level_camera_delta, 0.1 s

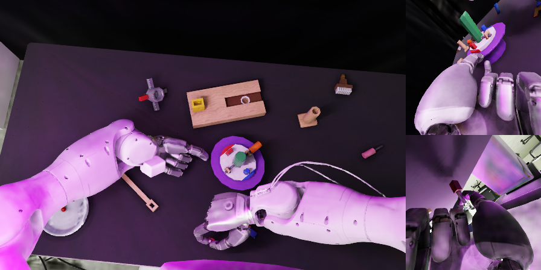R 13 896 -39, -32 77 -55, 85 -1 -52, 2, tips -39 -90 192, -39 -99 193, -24 -78 97, -4 -79 90, 16 -86 80. L 9 902 181, 97 4 -26, -5 100 -5, 12, tips -40 89 191, -39 107 190, -24 82 99, -5 83 92, 16 87 82. Camera 953, 0 97 26, 100 0 0

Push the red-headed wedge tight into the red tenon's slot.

R501486501500500500498t500500500i500500500 L500500500500500500502t500500500i500500500m500500500r500500500
